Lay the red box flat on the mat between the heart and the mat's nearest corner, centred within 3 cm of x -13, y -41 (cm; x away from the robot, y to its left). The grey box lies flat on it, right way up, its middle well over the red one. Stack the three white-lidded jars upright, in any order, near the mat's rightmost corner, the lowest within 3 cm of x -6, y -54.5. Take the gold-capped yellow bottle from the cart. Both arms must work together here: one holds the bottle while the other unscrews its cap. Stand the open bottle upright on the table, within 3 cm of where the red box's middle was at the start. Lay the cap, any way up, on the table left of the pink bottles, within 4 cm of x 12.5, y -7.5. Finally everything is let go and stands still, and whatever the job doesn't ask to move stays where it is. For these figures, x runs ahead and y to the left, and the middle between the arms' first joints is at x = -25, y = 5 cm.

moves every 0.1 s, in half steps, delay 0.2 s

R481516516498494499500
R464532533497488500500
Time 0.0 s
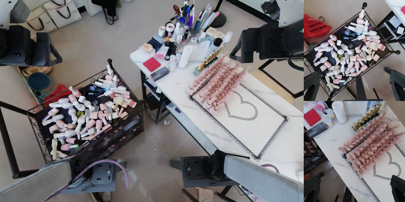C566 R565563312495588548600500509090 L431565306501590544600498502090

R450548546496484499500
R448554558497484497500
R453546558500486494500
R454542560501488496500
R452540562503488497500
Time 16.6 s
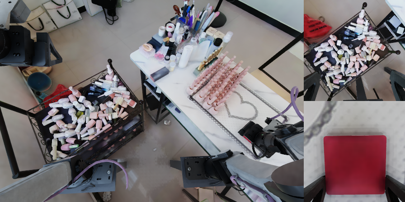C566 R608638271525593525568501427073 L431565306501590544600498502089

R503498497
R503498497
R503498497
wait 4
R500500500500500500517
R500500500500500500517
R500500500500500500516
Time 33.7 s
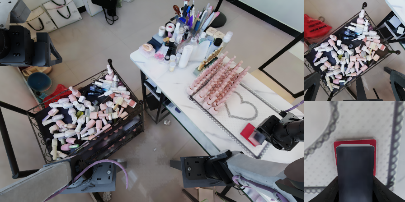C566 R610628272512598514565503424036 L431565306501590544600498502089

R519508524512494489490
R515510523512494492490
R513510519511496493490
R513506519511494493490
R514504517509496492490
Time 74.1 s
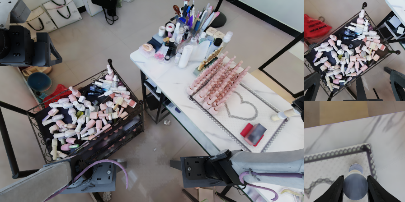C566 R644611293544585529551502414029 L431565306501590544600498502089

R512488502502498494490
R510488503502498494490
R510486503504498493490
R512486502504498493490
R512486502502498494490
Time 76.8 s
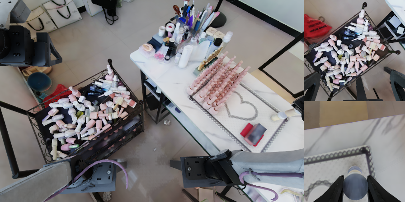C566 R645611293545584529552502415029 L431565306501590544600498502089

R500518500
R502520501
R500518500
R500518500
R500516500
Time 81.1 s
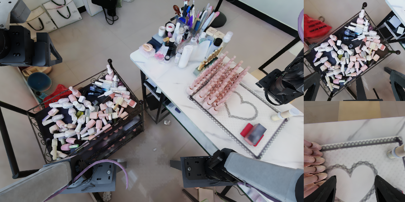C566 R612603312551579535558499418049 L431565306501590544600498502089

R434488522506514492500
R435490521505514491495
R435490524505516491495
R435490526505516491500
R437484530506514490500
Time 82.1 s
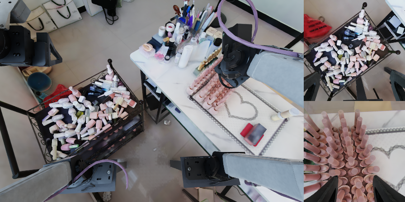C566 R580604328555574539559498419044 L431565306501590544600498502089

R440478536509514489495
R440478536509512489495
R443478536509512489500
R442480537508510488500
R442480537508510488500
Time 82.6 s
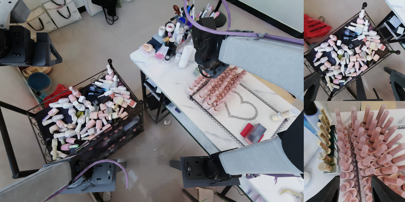C566 R564603338557571542559500419040 L431565306501590544600498502089

R442480537509510487500
R442480537509510487500
R443480538507510485500
R445482540506508487500
R445482537505508485495
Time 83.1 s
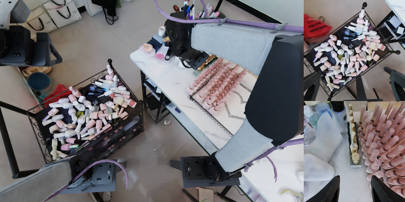C566 R549603349560567544558502419040 L431565306501590544600498502089

R446482535505506485495
R445482534506506484500
R449492535504506483500
R452502538503506481500
R458510537501506483500
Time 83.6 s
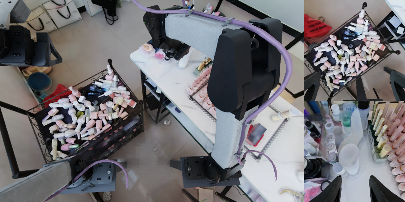C566 R534603361561564547558506419035 L431565306501590544600498502089

R482532530497506482500
R505548522495504485500
R520554517492504485500
R518534513495504488500
R520528514499502489500
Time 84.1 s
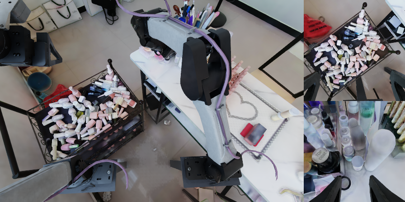C566 R527612368564562546557502418035 L431565306501590544600498502089

R520522514501502490500
R519522511501500490500
R520528507499500489500
R520530501495500488500
R518528500495502490500
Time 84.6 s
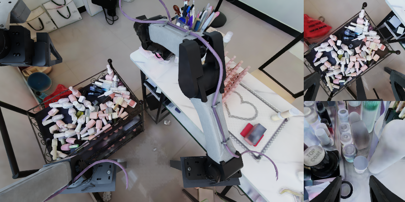C566 R529618372564562546557503418035 L431565306501590544600498502089

R514522499495502490500
R513522498494500492500
R513522498495500493500
R511522496494500495500
R512522495492500494500
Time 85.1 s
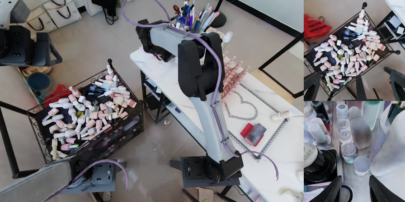C566 R530622373564562546557503418035 L431565306501590544600498502089

R509518492492500494500
R509516489492500494500
R508516488492500494500
R508514488492500494500
R508512488492500494500
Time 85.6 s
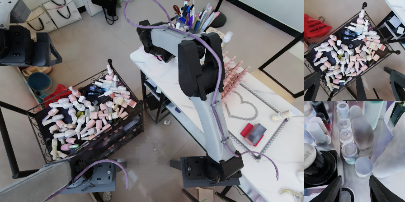C566 R531623374564562546557503418035 L431565306501590544600498502089

R508510488492500494500
R508510488492500494500
R508510488492502494500
R508510488492502494500
R509510489492502494500
R508508491494502495500
R508506491494502495500
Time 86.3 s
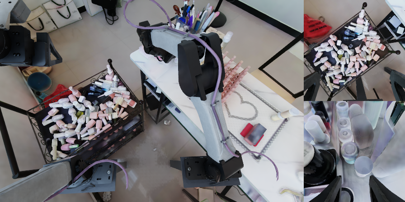C566 R531624374564562546557502418035 L431565306501590544600498502089

R508504491494502495500
R506506490494502495500
R508504491494502495500
R508504491494502495500
R508504491494502495500
R506504492494502495500
R506504492494502495500
R506504492495502496500
R506504492495502496500
R506502492495502496500
R508502491494502495500
R508502491494502495500
R508502491494502495500
R509506492495502496500
R512510492495502496500
R515514492494502495500
R516518490494500495500
R516518490494500495500
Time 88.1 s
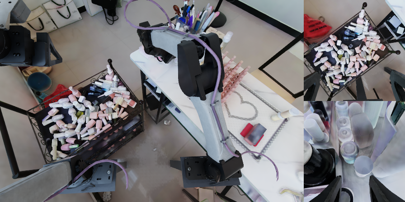C566 R531625374564562546557502418035 L431565306501590544600498502089

R513518490494500495500
R512510495
R512508495
R512508492497500495500
R509504492497500495500
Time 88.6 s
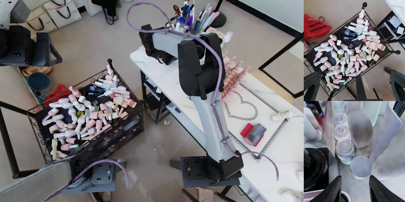C566 R533628374564562545557501418035 L431565306501590544600498502089

R506498492
R505494494
R506494492495500496500
R508494491495500496500
R506494492495500496500
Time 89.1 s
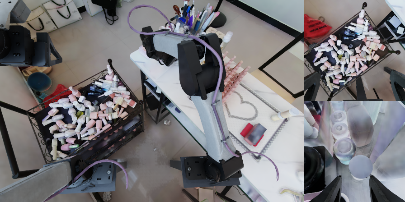C566 R533629373564562546557501418035 L431565306501590544600498502089

R508494491495502496500
R506492492497502495500
R506492492497502495500
R506492492497502495500
R506492492497502495500
R506492492497502495500
R505492494
R504492495
R504494498
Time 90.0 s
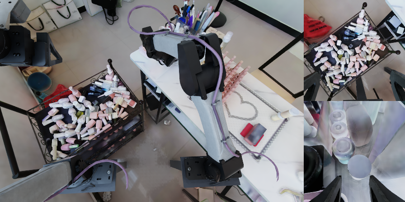C566 R534629373564562545557499418035 L431565306501590544600498502089

R503494500
R503494500
R503494500
R502494501
R504494501
R502494501
R502494501
R502494501
R503494503
R506494505
R508494506
R511496509
R514496512
R514496512
R512496513
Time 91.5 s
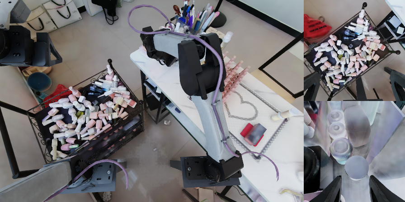C566 R535629373565562543557498418035 L431565306501590544600498502089

R511498515
R510498516
R508500512
R505500510
R502502507
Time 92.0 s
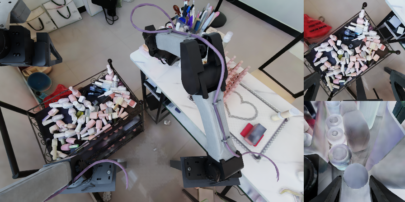C566 R537629374565562543556499417035 L431565306501590544600498502089

R500502506
R500502506
R500502506
R500502506
R502502504
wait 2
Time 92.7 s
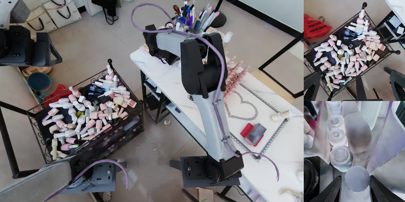C566 R537629375565562544557499418035 L431565306501590544600498502089

hold
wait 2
R503500500500500500465
R503500500500500500465
R503500500500500500472
R501500498500500500472
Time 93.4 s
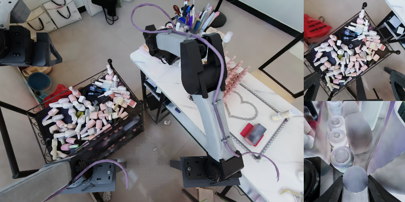C566 R537629375565561544557499418030 L431565306501590544600498502089

R500500497500500500472
hold
hold
hold
hold
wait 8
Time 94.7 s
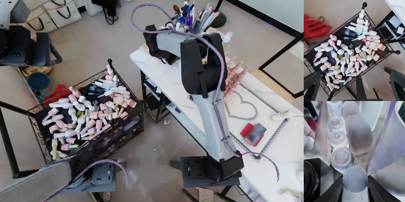C566 R537629375566561544557499418030 L431565306501590544600498502089

hold
R494486495
R491472492
R485460490
R482446490
R471424491
R463402494506500505490
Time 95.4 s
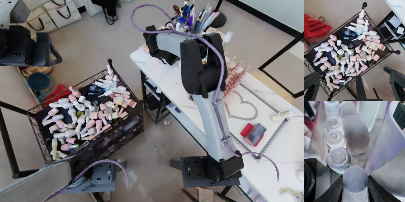C566 R538629373567561542556495417030 L431565306501590544600498502089

R458386491510500506490
R457376482510500506490
R462366462516500506490
R463354448523502507490
R494358427520502504490
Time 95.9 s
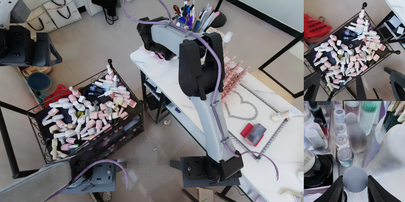C566 R531616371566561544557497418030 L431565306501590544600498502089

R524372413514504502490
R556410416506504500490
R567438431500504500490
R570460446497504500490
R570468455
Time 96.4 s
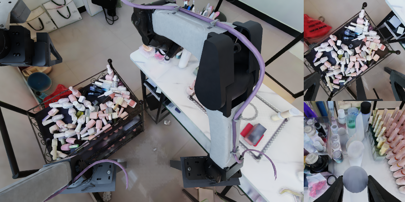C566 R534596354565560546557500418030 L431565306501590544600498502089

R568472458500500503490
R564470460
R564470465505498504490
R564474468506498505490
R564480471506498505490
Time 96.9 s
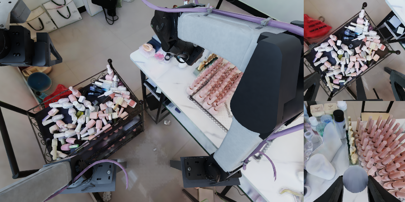C566 R550594343568560541554495416030 L431565306501590544600498502089

R566482472506496508490
R565482474506496508490
R562482477508494509490
R559484480508494509490
R559486480506492508490
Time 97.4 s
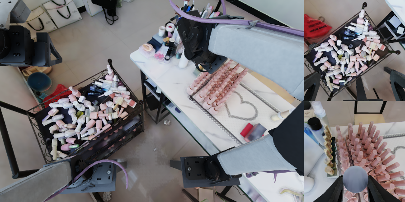C566 R567593333569561539552495415030 L431565306501590544600498502089

R557486483508492506490
R560484483508492506490
R561482484509492508490
R559482487510490506490
R560480488510490506490
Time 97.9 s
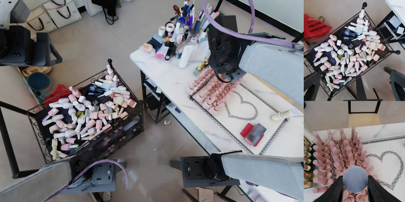C566 R582593324568563537551496414030 L431565306501590544600498502089

R560478488510488503490
R562476490510488503490
R562474490512488502490
R563472491512486502490
R562470492513486500490
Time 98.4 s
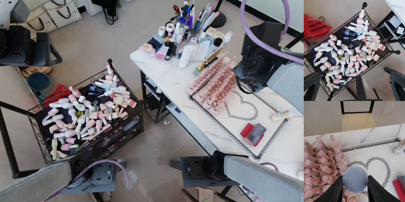C566 R598593315568564536549497413030 L431565306501590544600498502089

R565468492513486500490
R563466494514484499490
R564464496513482498490
R562462495514482496490
R565458495514480496490
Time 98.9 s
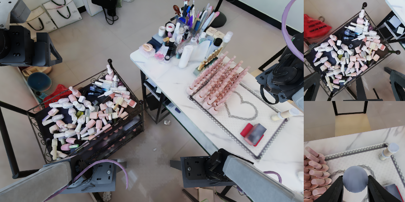C566 R613592306567566534547498412030 L431565306501590544600498502089

R566454496515482495490
R569452496516480493490
R571446500516480490490
R575440504516480490490
R579448507516480487490
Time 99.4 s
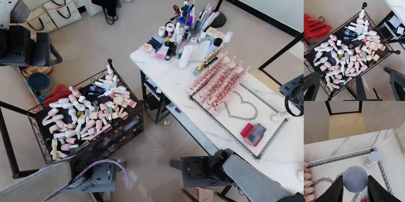C566 R627592296565568534547499412030 L431565306501590544600498502089

R580456508517480486490
R573464507516480485490
R553460521516482485490
R536466531517482483490
R530472536516484482490
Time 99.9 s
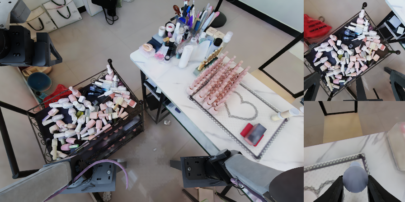C566 R640594288563570534547500412030 L431565306501590544600498502089

R527484533514486483490
R522498527513488488490
R520498523512490489490
R520488523512490486490
R520482523513492485490
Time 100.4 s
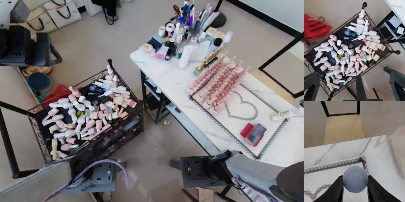C566 R641598289563568537550501413030 L431565306501590544600498502089

R519482521510492485490
R520484520509494487490
R520484520509494487490
R518480518509494487490
R518476518510494488490
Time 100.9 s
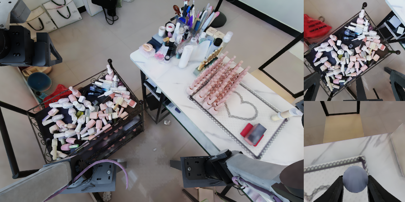C566 R642601290564567538550501414030 L431565306501590544600498502089

R517472520510494488490
R517470520510494488490
R516472519510494488490
R514472520509494489490
R514472520509494489490
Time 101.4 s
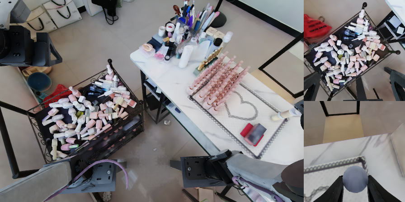C566 R642601289564567538550501414030 L431565306501590544600498502089

R514472520509494489490
R514472520509494489490
R514472520509494489490
R516472519509494489490
R516472519509494489490
R514472520509494489490
R514472520509494489490
R514472520509494489490
R516472519509494489490
R516472519509494489490
R514474517509494489490
R513476516508494491490
R513476516508494491490
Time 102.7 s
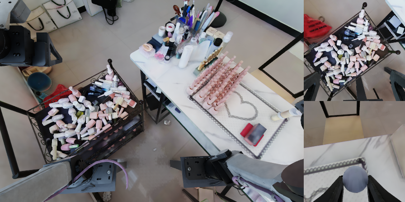C566 R643601290565566538550501414030 L431565306501590544600498502089

R511478515506494492490
R511478515506496492490
R511478515506496492490
R511478515506496492490
R511478515506496492490
R508484512505496494490
R505490507503498497490
R503492505
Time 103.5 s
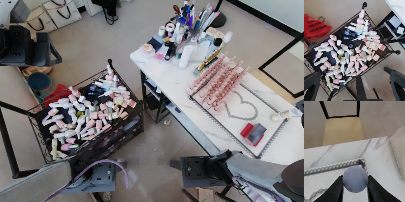C566 R643600290566565539550500414030 L431565306501590544600498502089

R502492504
R502492504
R502492504
R502492504
R502492504
R502492504
R502492504
R502492504
R502492504
R503492503
R503492503
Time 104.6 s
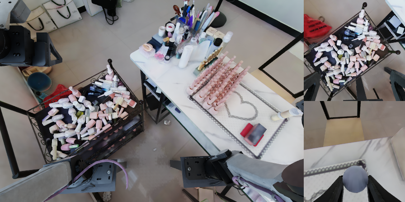C566 R643600290566564539551501414030 L431565306501590544600498502089

R503494503
R502496501
R503496500
R503496500
R503496500
R503496500
R503494500
R503496500
R502496501
R502496501
R503496500
R503496500
R503496500
R503496500
R503502503
R503508505503500497490
R503512505
R502518507
R499528504502498501490
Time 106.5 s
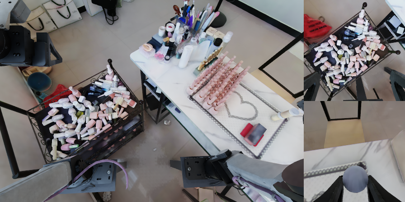C566 R644598291567562541552501414030 L431565306501590544600498502089

R496534502
R493536499
R490538499
R490536499
R488538498
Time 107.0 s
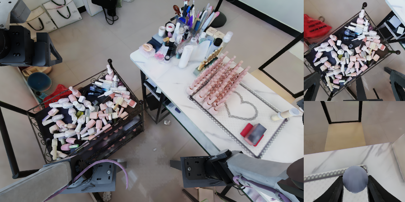C566 R646600292567561542552501415030 L431565306501590544600498502089

R490534497
R490530497
R490526497
R488526495
R488528495
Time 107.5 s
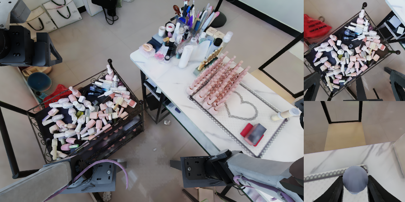C566 R646601293568560542552501415030 L431565306501590544600498502089

R488528495
R488528495
R488528495
R488528495
R488528495
R488524495
R491518498
R491518498
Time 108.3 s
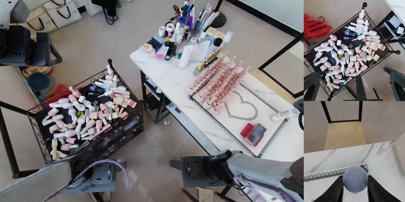C566 R645602292567561542552501415030 L431565306501590544600498502089

R493516496
R493518496
R493518496
R493518496
R493518496
R493518496
R491518498
R491518498
R493516496
R494510498
R494510498
R494510498
